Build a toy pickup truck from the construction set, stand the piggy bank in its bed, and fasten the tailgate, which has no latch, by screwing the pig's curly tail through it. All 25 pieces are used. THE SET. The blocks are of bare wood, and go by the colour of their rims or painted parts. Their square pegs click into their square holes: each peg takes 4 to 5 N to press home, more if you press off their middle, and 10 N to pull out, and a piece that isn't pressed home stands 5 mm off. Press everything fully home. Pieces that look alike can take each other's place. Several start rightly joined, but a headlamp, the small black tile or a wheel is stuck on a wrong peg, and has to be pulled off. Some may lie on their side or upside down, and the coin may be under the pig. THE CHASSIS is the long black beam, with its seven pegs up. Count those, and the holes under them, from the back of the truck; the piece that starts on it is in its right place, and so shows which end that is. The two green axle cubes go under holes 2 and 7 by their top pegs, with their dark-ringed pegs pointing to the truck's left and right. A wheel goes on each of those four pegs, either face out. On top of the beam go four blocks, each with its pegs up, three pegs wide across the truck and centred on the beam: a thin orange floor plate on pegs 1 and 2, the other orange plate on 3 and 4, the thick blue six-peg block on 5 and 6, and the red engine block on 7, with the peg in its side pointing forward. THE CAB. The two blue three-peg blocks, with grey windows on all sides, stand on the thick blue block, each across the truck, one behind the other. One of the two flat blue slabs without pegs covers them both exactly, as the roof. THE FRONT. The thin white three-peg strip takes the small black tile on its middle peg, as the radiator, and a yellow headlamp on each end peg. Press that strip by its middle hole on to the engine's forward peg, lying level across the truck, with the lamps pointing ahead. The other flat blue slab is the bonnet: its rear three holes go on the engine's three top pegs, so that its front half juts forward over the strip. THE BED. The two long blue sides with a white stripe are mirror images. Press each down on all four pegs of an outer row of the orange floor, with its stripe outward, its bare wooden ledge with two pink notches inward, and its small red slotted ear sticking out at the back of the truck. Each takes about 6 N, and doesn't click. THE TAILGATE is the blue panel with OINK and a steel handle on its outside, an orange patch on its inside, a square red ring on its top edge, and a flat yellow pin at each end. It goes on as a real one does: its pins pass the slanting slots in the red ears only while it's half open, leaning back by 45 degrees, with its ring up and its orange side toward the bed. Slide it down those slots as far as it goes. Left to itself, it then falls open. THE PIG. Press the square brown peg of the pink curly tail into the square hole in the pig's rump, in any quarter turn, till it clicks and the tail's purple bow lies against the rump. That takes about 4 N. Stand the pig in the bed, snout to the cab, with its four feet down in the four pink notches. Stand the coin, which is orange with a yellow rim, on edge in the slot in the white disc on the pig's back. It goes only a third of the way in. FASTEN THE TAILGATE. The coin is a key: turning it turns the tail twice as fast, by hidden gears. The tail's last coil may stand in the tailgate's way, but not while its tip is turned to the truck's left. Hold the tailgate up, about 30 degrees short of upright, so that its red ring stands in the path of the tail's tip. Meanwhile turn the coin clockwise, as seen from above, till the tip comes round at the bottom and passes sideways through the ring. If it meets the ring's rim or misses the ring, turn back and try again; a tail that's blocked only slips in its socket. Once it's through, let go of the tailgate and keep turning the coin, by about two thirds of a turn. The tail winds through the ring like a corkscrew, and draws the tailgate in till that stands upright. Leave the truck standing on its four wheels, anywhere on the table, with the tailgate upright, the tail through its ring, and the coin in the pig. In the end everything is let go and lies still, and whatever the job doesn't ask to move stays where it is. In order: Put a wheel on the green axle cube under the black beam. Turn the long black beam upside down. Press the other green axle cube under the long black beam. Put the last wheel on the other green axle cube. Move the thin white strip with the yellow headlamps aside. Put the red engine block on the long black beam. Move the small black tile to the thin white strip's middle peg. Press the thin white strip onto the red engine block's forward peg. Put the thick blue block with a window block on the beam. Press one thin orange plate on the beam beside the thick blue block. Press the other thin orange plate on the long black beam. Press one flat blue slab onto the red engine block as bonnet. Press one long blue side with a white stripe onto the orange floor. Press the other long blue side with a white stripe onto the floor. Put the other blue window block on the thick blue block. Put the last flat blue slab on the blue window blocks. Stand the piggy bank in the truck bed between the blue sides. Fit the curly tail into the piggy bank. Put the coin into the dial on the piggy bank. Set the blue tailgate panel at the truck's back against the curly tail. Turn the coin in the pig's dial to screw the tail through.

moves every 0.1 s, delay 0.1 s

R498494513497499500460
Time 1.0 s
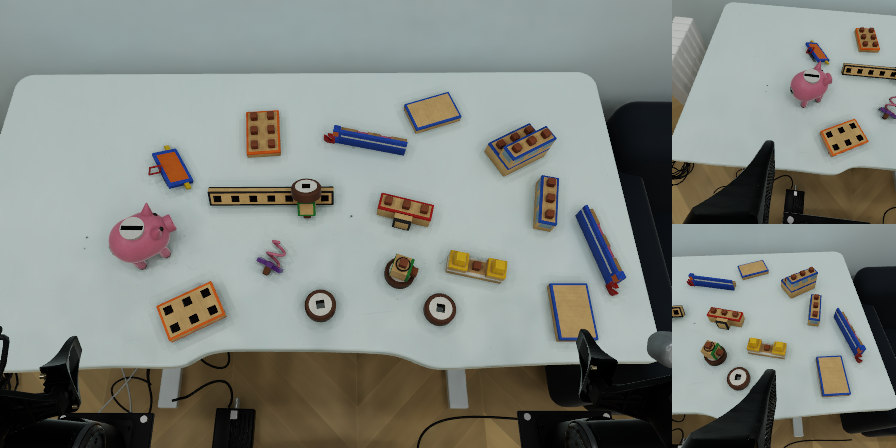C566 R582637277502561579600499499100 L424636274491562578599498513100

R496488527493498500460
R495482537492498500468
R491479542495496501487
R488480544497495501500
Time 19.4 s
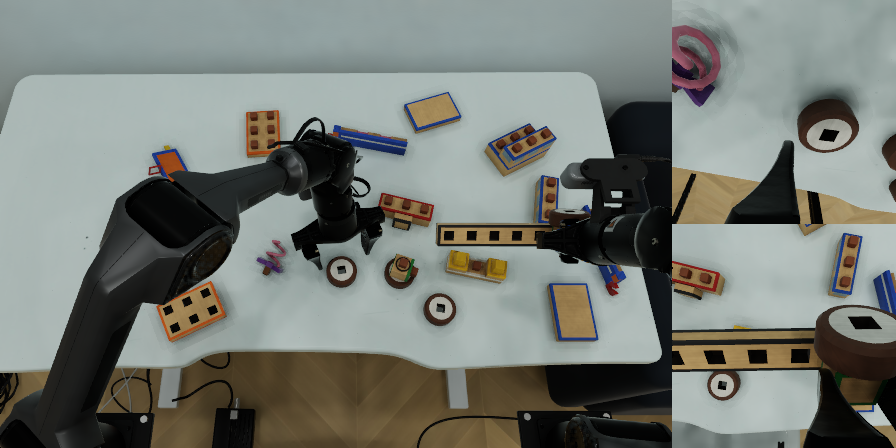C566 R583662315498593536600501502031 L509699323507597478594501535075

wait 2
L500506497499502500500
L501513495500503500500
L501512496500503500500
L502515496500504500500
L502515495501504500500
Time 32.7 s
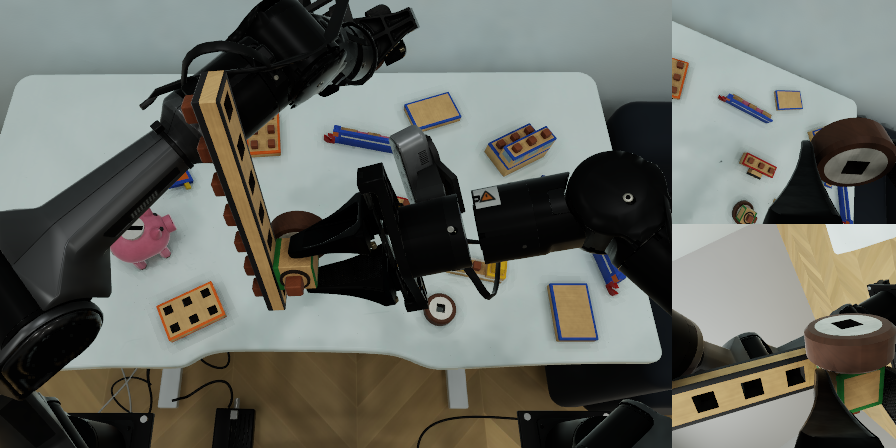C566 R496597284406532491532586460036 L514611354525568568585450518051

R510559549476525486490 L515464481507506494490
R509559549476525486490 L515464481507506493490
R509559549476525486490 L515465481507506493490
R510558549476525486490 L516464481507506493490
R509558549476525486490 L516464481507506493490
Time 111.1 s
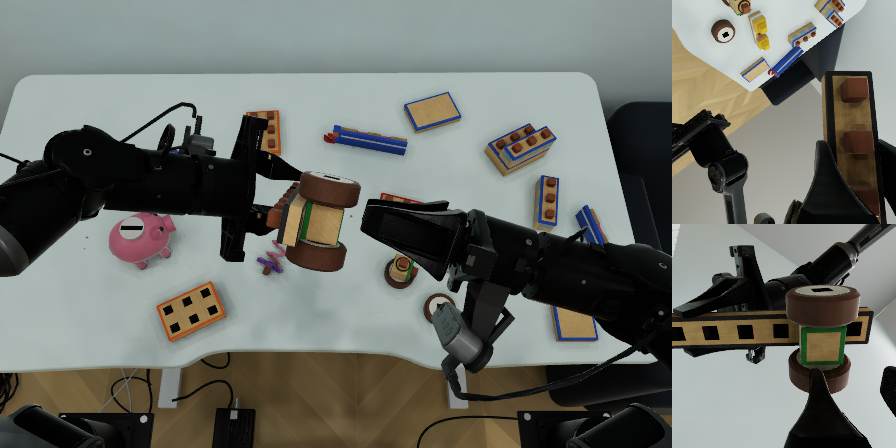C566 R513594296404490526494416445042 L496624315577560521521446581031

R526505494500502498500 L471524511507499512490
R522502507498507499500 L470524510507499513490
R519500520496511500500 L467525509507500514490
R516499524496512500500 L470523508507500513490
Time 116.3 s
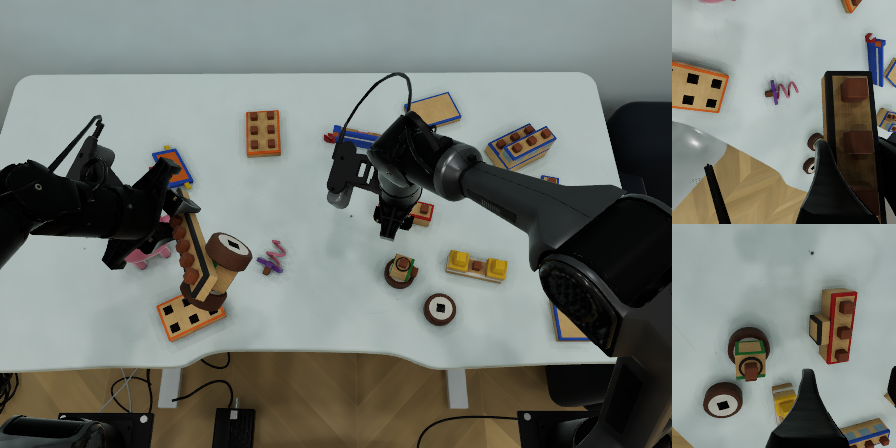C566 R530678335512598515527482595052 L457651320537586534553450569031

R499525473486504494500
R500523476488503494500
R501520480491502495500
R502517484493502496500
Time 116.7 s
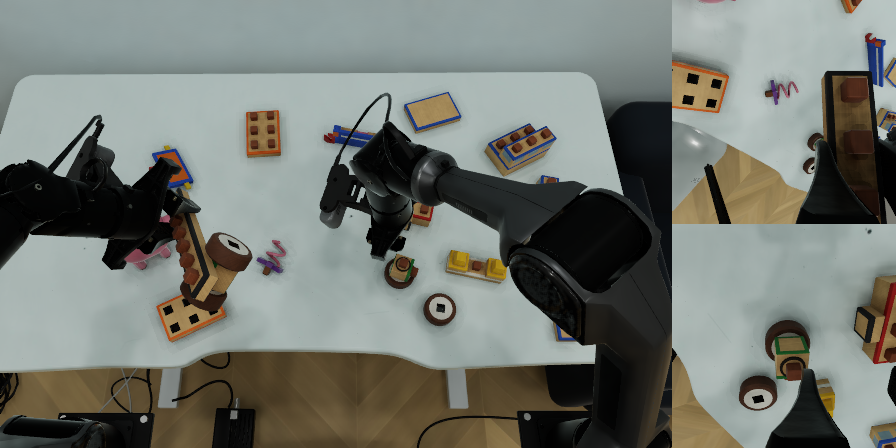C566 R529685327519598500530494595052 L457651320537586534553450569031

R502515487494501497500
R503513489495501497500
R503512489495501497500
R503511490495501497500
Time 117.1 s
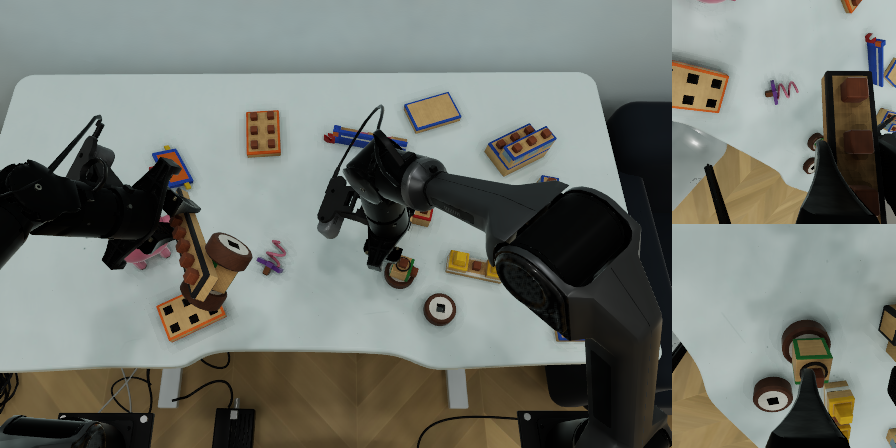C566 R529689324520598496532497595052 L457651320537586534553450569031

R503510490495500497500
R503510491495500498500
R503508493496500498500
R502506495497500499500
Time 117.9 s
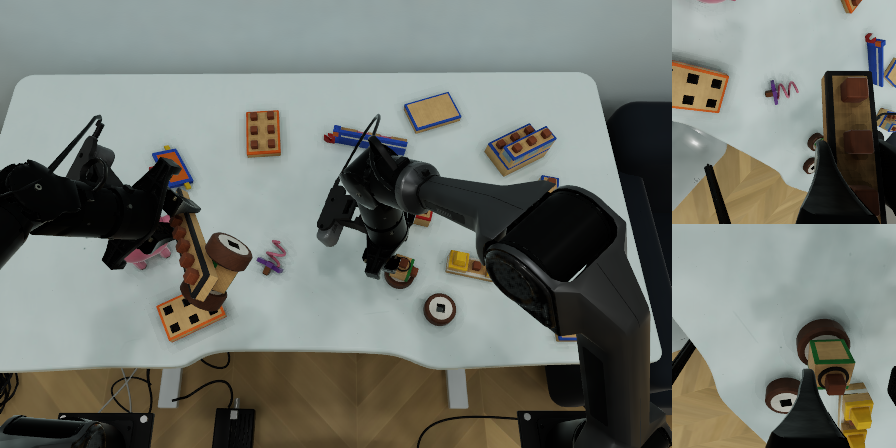C566 R529692321522597491534501594052 L457651320537586534553450569031

R503503498
R503503498
R503503498
R503502498
R503502498
R502501498
R502501498
R502501498
R502501499
R502501499
R502501499
R502501499
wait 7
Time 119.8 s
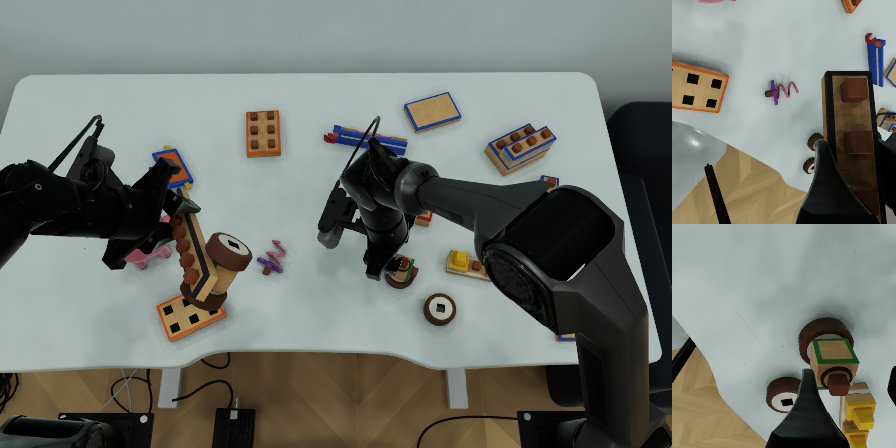C566 R529692321523597490533502594052 L457651320537586534553450569031

hold
R502507499
R505514499
R503513499
R502514501
R501513503
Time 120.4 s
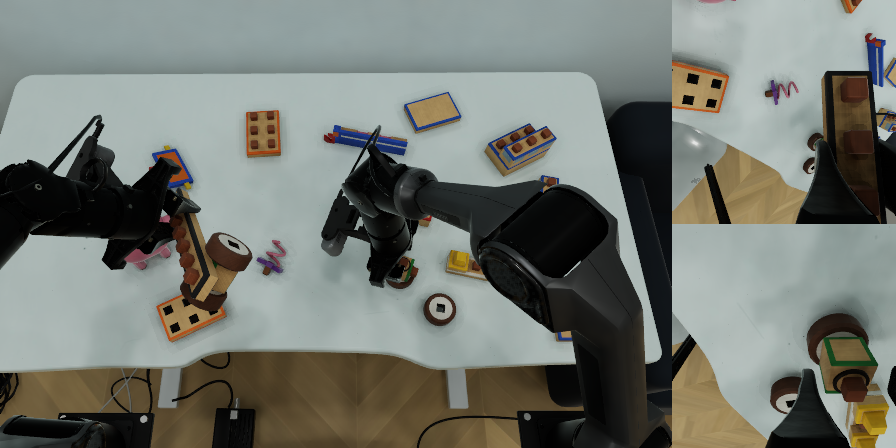C566 R531696319524596488533503594052 L457651320537586534553450569031

R501513503
R501510503
R501508504
R501508504
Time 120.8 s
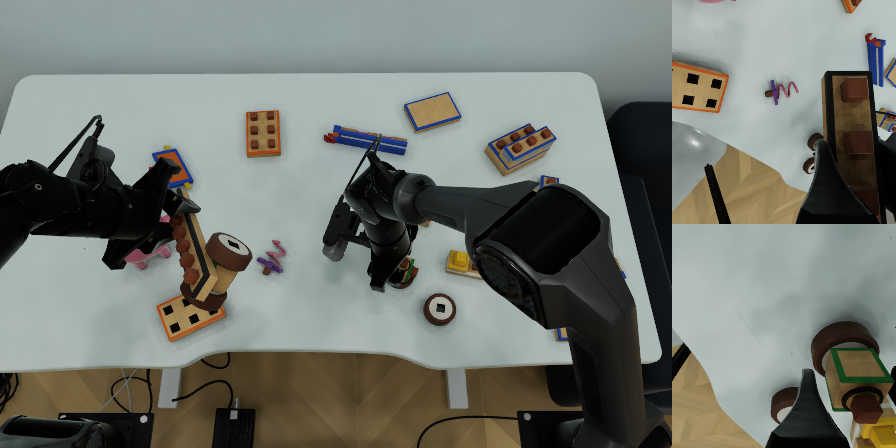C566 R531699318523596488532504595052 L457651320537586534553450569031

R502509504
R502509504
R502509504501501500500
R501506505
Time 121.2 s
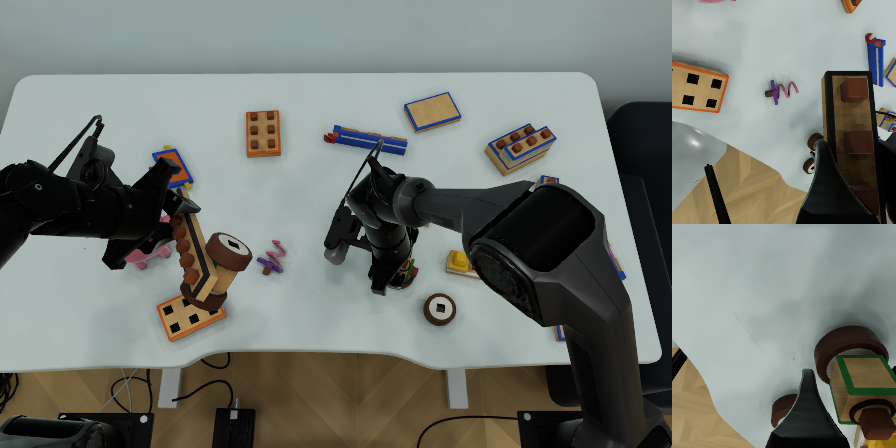C566 R532702317523596488532504595052 L457651320537586534553450569031

R501503505
R499501506
R499500507503501501500
R499500507503501501500
R499500507
R499500507
R499499506
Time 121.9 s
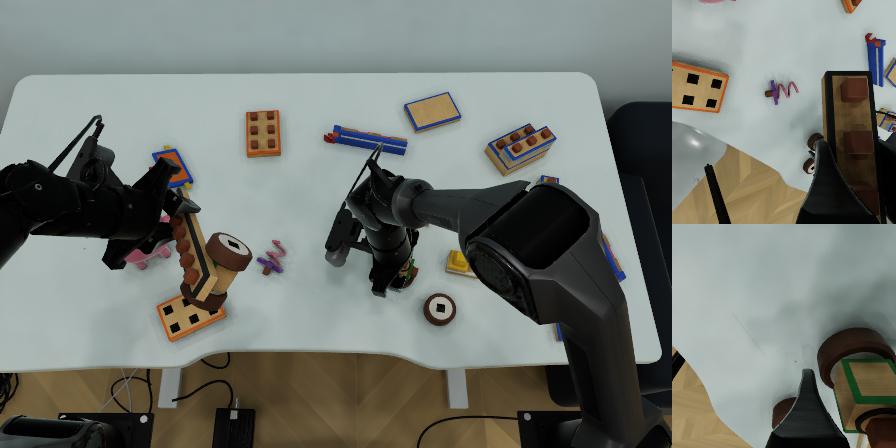C566 R532703317524596487533504594052 L457651320537586534553450569031

R500499505
R500499505
R500499504
R499499504
R499499504
R499499504
R499499504
R499499504
R500499504
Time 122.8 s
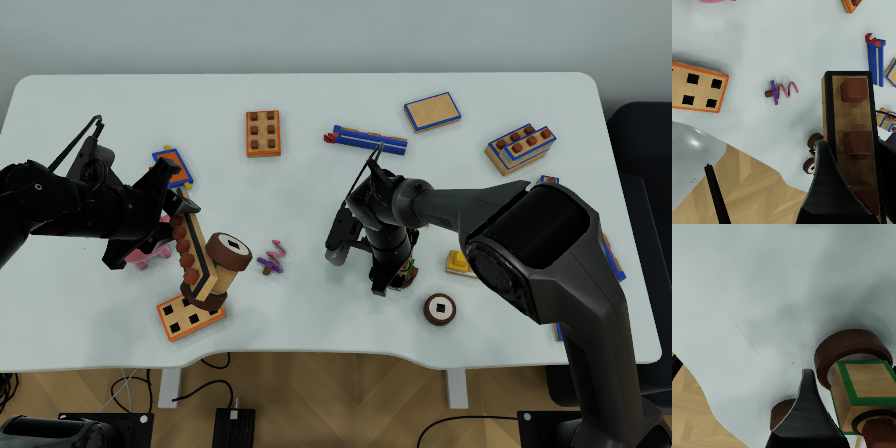C566 R532703318524596488533503594052 L457651320537586534553450569031

R500499503
R500499502
R500499502
hold
R499499502
R499498503
R499498503
R499498503
R499499502
R499499502
R499499502
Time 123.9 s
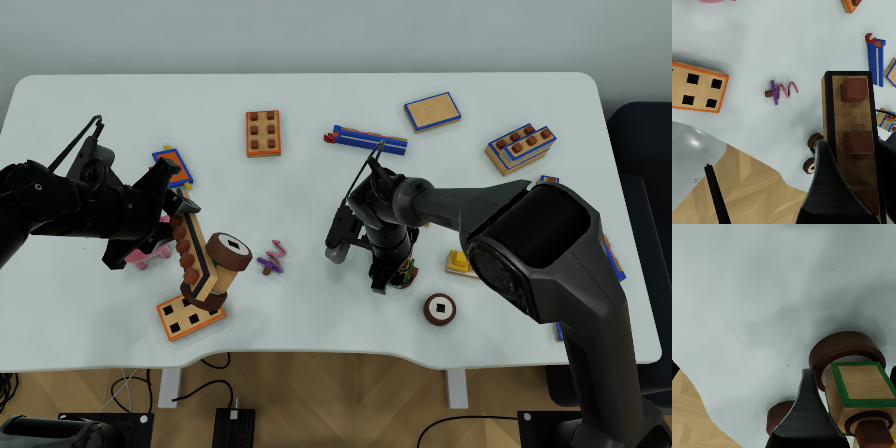C566 R532703319523597489533503594052 L457651320537586534553450569031

hold
hold
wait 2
R501500500500500500460
R501500499500500500460
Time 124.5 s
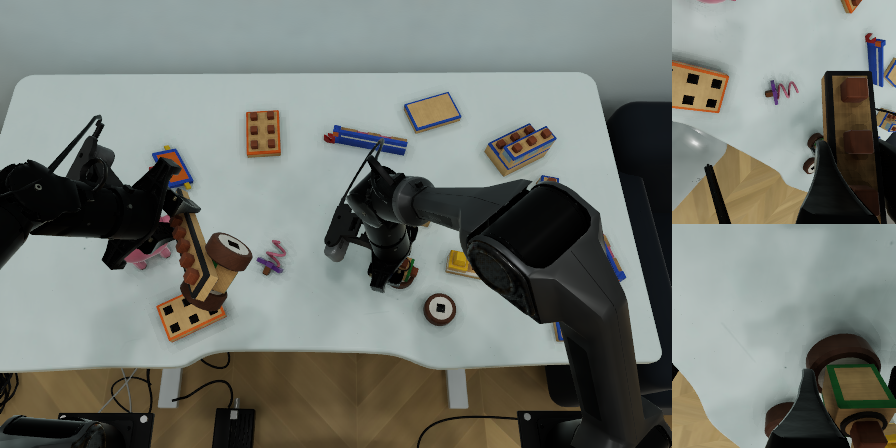C566 R532703319523597490533502594039 L457651320537586534553450569031

R501500499500500500462
R501500499500499500470
R501500499500499500470
R501500499500500500470
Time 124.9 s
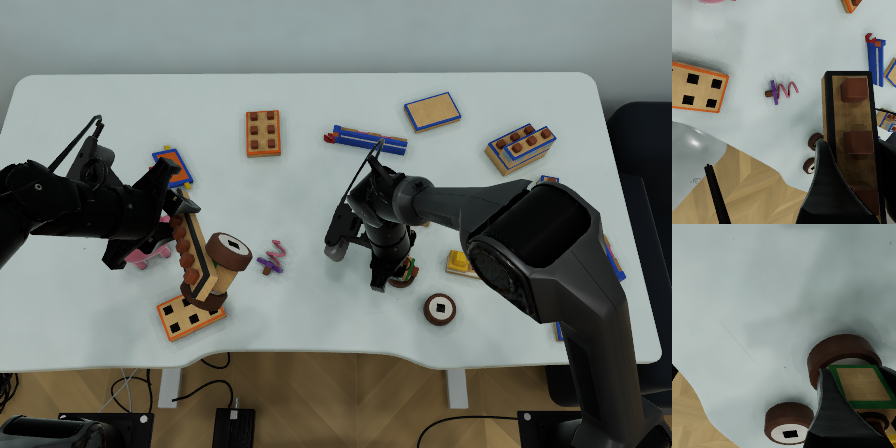C566 R532703319523597490533502594031 L457651320537586534553450569031

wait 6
R500493499 L501496499503507504490
R500486500 L503491497505513508490
R500486501 L503489495506518511490
R500491500 L504488494506520512490
R500496499 L503490492505521512490
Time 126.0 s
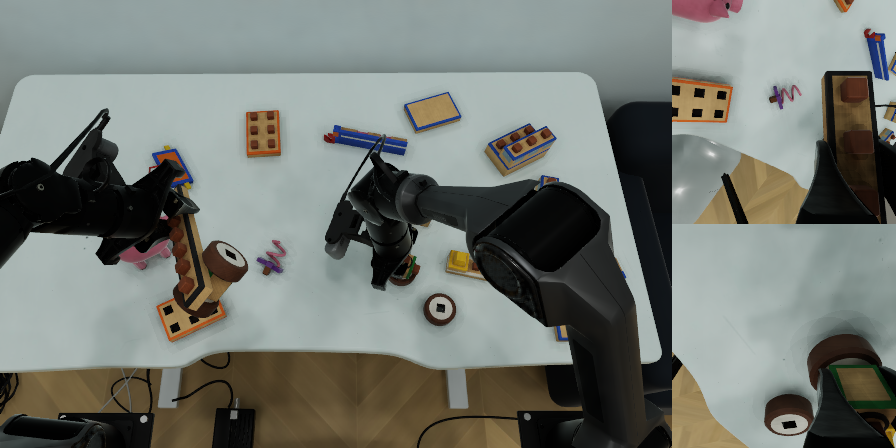C566 R532700320522597490534502594031 L457649319533588534567452557031

R500497499 L503492492505521513490
R500497499 L502494492505520513490
R500497499 L501495492505520513490
R500497499 L500496492505520513490
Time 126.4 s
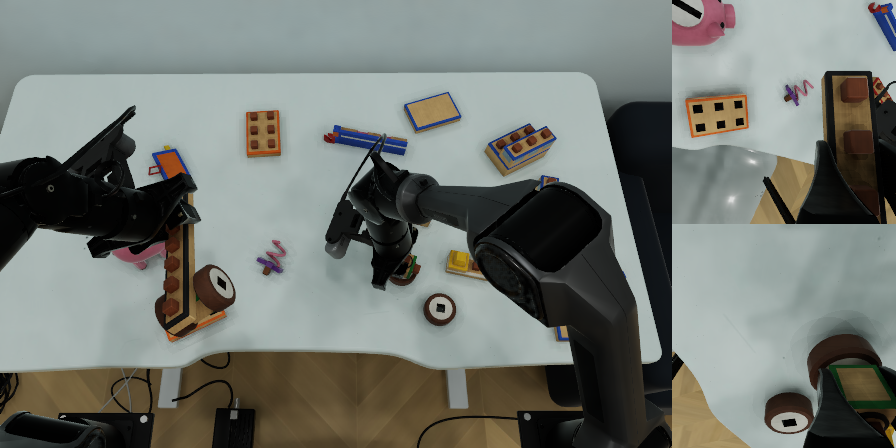C566 R532700320522597490534502594031 L458648316529590532582460541031

R500497499 L500496492505520513490
R500498499 L500497492505520514490
L499497492505520514490
L498498493504520514490
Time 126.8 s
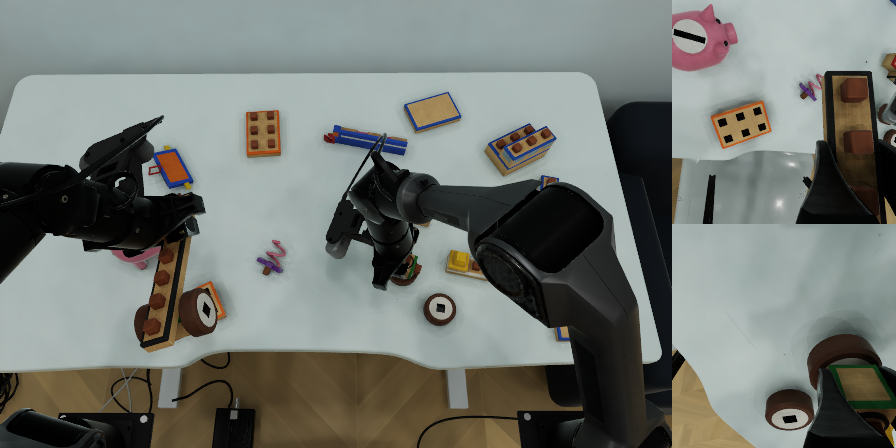C566 R532699319523597490534502594031 L457648312521593530595472517031

L497498494504520514490
L497498494504520514490
L496498495505521514490
L496498495505520514490
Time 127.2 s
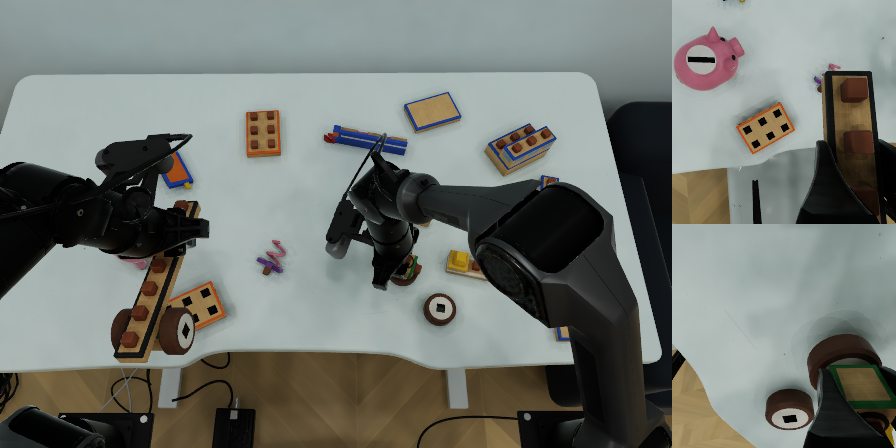C566 R532699319523597490534502594031 L456648310515594530599486495031

L495499495505520515490
L495501495504520515490
L494502495503520515490
L494503495503520515490
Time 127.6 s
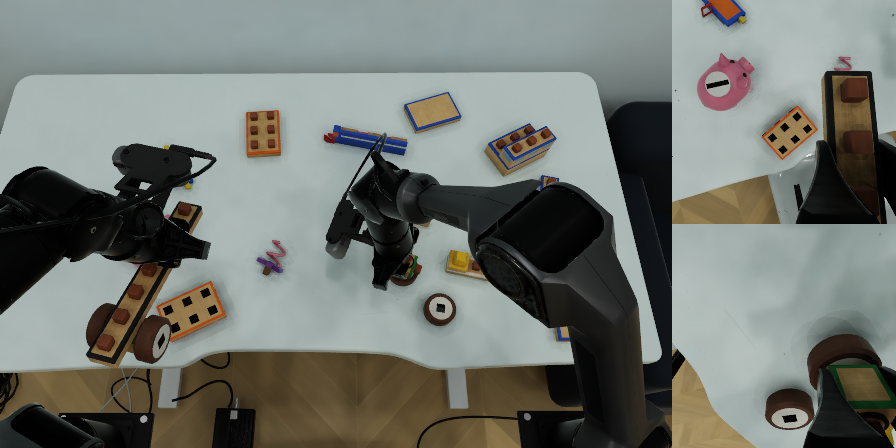C566 R532699319523597490534502594031 L455648309508594533597500476031

L494502494503520516490
L493502495503520516490
L493502496503520516490
L493502497503519516490
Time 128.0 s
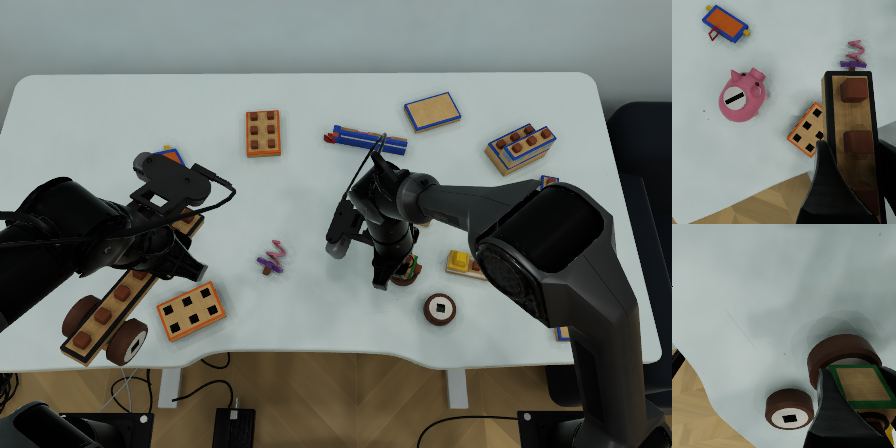C566 R532699319523597490533502594031 L453649307501593536587517454031

L494502497504519516490
L494501497504519516490
L493501498504520516490
L494501499503520516490
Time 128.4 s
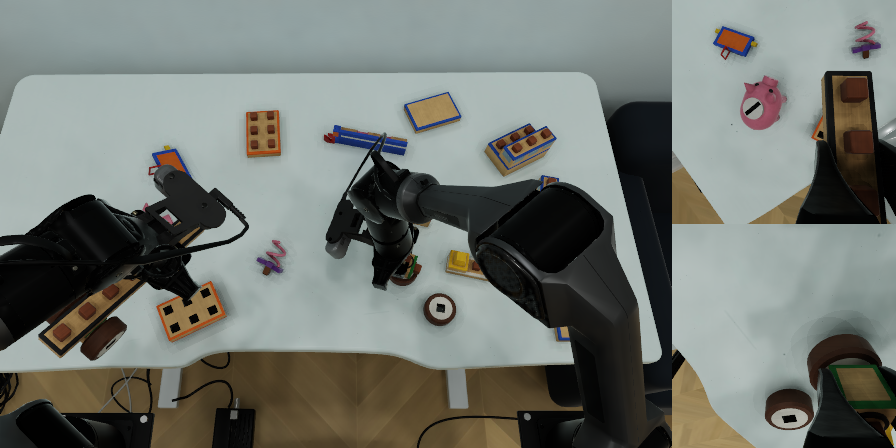C566 R532699319523597490533502594031 L452649307495591541572532438031

L494500500503520516490
L495500501504519516490
L495500501504519516490
L495499501504519516490
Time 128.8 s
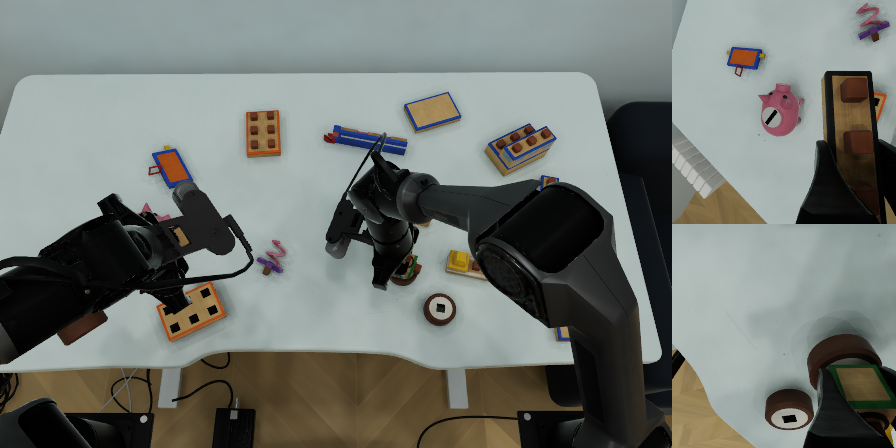C566 R532699319523597490533502594031 L450650307491588547551544426031

L496499502504519517490
L496498502504519517490
L497498503505519517490
L497498503505519517490
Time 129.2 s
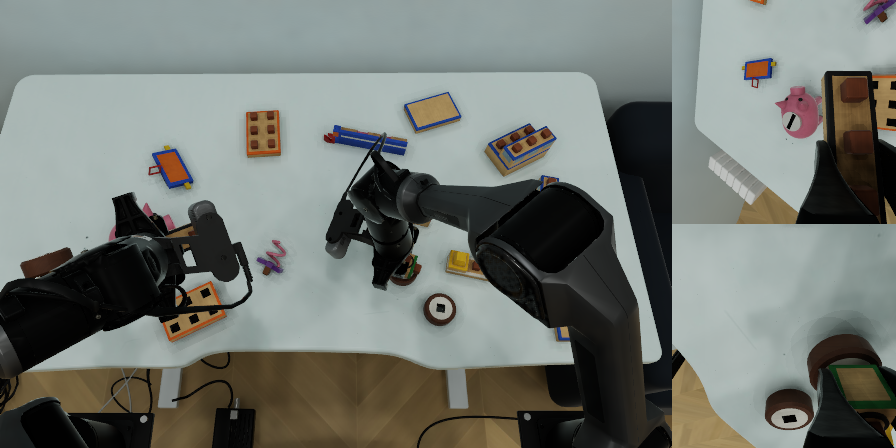C566 R532699319523597490533502594031 L450649307488584553527554420031

L498497503505519517490
R495487495498505503490 L499497503505519517490
R490473490496510506490 L499496504505519517490
R484471485494515509490 L500496504506519517490
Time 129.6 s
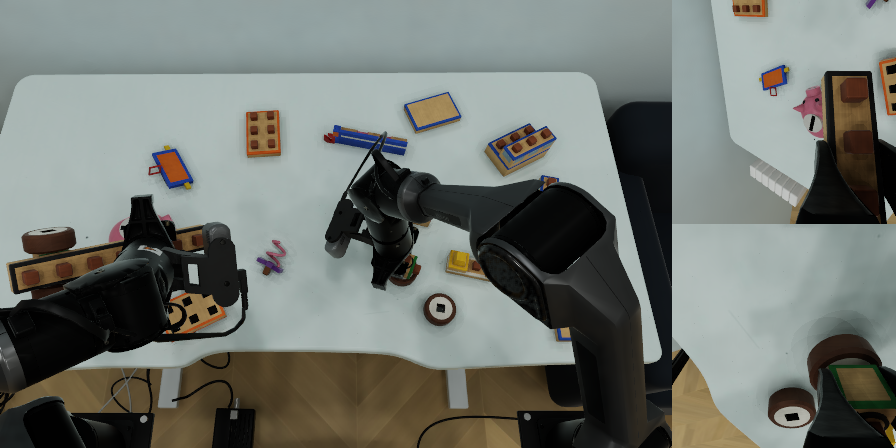C566 R531696318520597488537504593031 L450649308487579559501560420031

R482475483492517511490 L501495504506519517490
R481482482491518511490 L503495504506519517490
R480484483491519511490 L503494504507519517490
R479485484491519511490 L504494504507519516490
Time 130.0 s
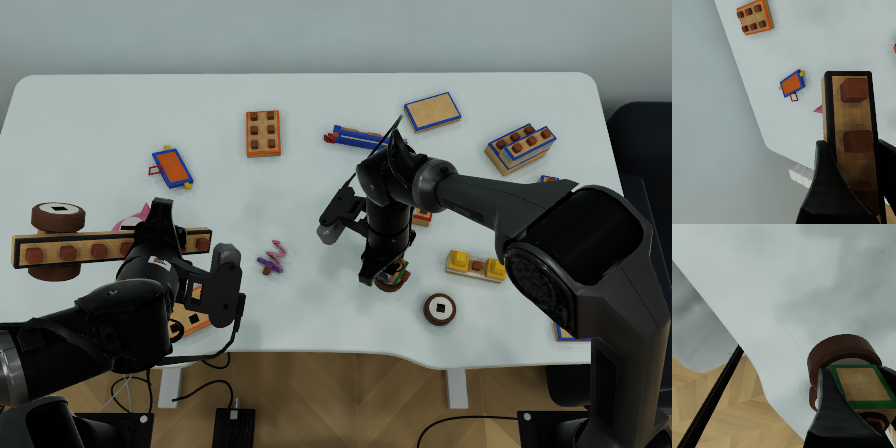C566 R524688313505597477552517584031 L451648309489574566476563426031

R478485485490520511490 L505494504507519516490
R478485486490519511490 L507493504508519516490
R478485487490519511490 L510493504508519516490
R477485488490519512490 L512492503508519515490
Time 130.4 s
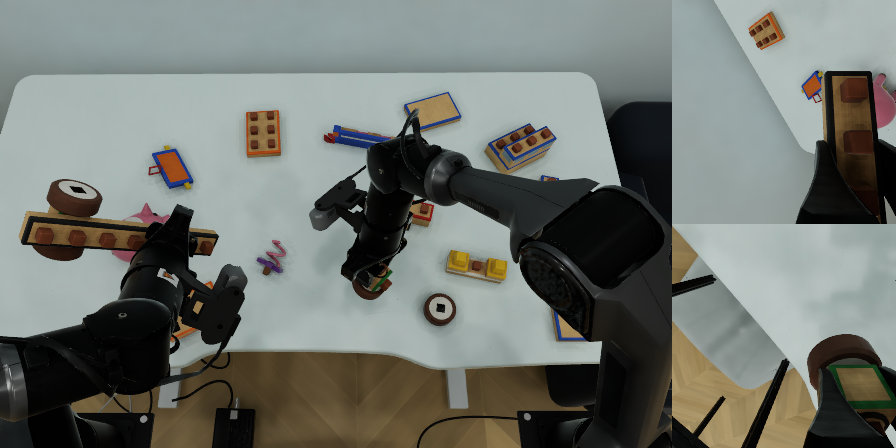C566 R516683309486594469564532570031 L454647310493568573452562438031

R478484489489519512490 L513493502508519515490
R478484491489519511490 L514493501509520515490
R477483493489519511490 L516494500509521514490
R477481494489519511490 L520493498509521513490
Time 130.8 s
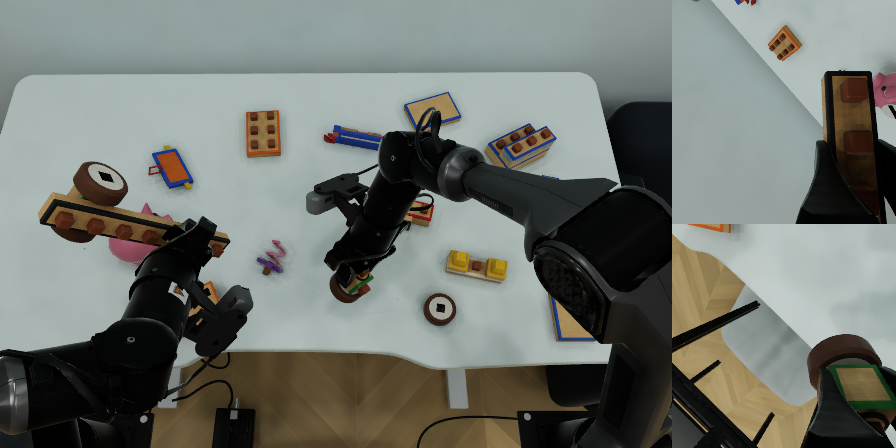C566 R509678307470588464570546554031 L457645311499563578435559452031

R478480496489518512490 L523493496508522511490
R478480498489518512490 L528494492507523509490
R479479500489518512490 L531495489507524507490
R480480501489518511490 L533496485505523504490
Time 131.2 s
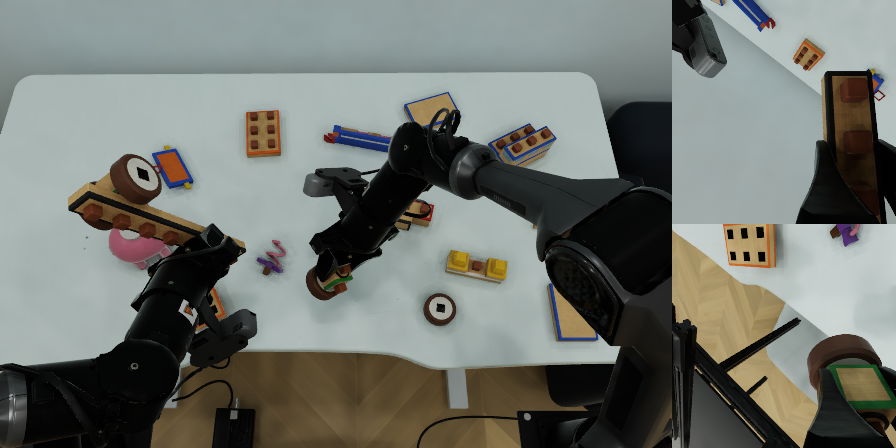C566 R500670306449578463571562533031 L466644309514557581419553476031

R483482502491516510490 L532497483503521501490
R487485502492514508490 L528498484502517500490
R490489503494511506490 L523499485501514499490
R493492504495510505490 L518499487500511498490
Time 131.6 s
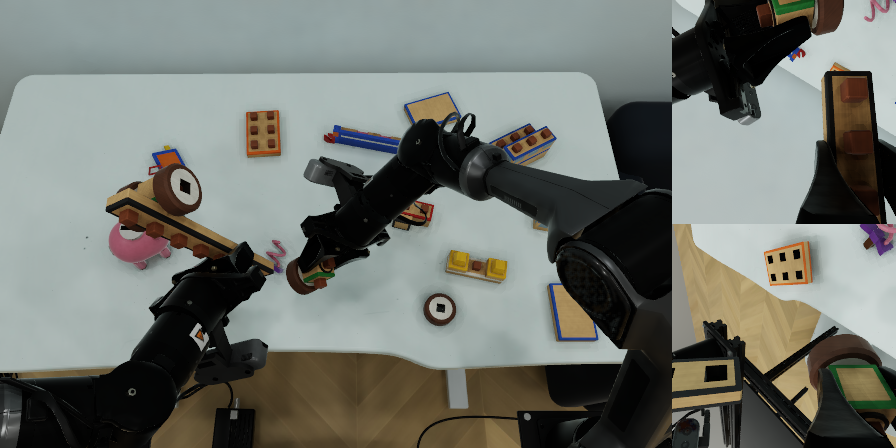C566 R495664306437569464568571518031 L474644304528556578416554491031

R495494504496508504490 L514498489499509498490
R496496504497507503490 L512498490499507498490
R497497504497506502490 L511499492500506499490
R497497503498506501490 L509499492500505499490
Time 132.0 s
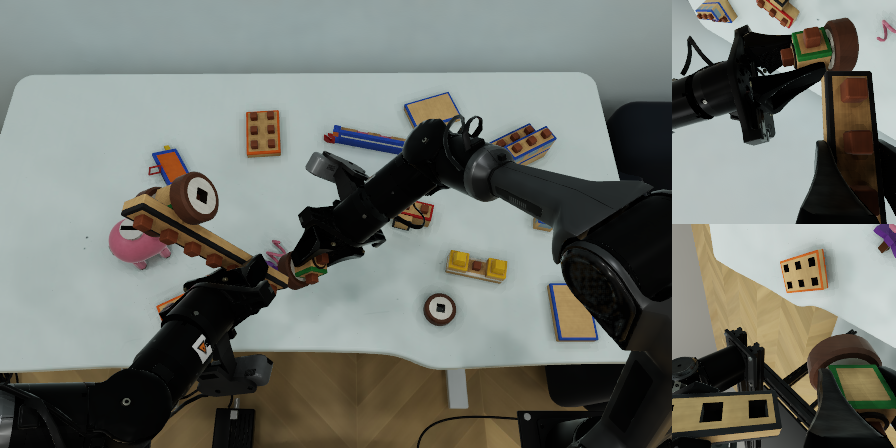C566 R493661307431564466565575511031 L478644301537557573418557498031

R497498503498506501490 L509499493500505499490
R497498503497506501490 L509499493500505499490
R498499502497505501490 L508500494499504499490
R499500502498504501490 L506499495500503499490
